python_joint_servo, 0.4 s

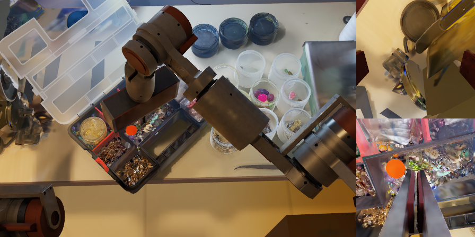R joints 158 -114 -132 -43 31 100 15, 483 75 89, 10 7 -99, 54 -84 0, 1. L joints -120 -107 85 -103 23 131 -127, 473 414 116, -1 0 -100, 68 73 -1, 84. Camera 63 5 986, 42 -1 -91, -3 -100 0
right.servo_j([2.760, -1.986, -2.312, -0.754, 0.533, 1.743, 0.268])
right.gripper.move(0.001)
left.servo_j([-2.095, -1.870, 1.491, -1.789, 0.393, 2.283, -2.217])
left.gripper.move(0.084)

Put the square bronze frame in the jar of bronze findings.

right.servo_j([2.826, -2.001, -2.404, -0.652, 0.650, 1.683, 0.329])
right.gripper.move(0.002)
